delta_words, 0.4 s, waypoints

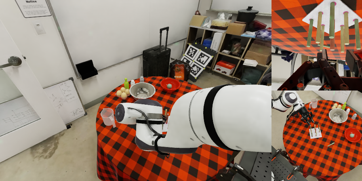R 128 589 497, 59 65 48, -67 6 74, 40. Camera 709, -3 62 78, 100 4 0

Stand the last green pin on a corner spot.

R right 64 up 28 away 61 tipnear 25 ccw 16 tipleft 8 open 10
